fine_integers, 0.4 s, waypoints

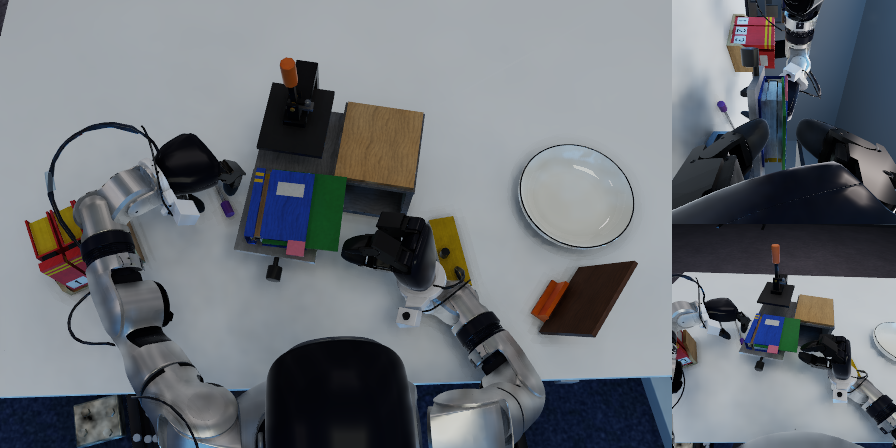R 242 -23 129, 25 97 2, -2 -2 100, 22, tips -13 69 128, -13 99 126, -49 43 59. L 353 180 54, -3 -13 -99, 45 -89 10, 36, tips 9 59 127, 10 104 134, 46 40 57. Camera 1 0 849, 36 -1 -93, -2 -100 0
24241,-2319,12927,2501,20567,21043,2212,-1256,6902,12849,-1288,9907,12591,-4907,4310,5941,35348,18048,5359,29392,7007,-836,3629,859,5892,12715,973,10390,13425,4575,3998,5740

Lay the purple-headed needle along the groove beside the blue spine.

24227,-2314,12923,2499,20562,21045,2800,-1255,6913,12847,-1273,9856,12576,-4907,4310,5939,35569,17565,3615,29619,6923,-915,3400,849,5930,12710,954,10310,13407,4575,3998,5739
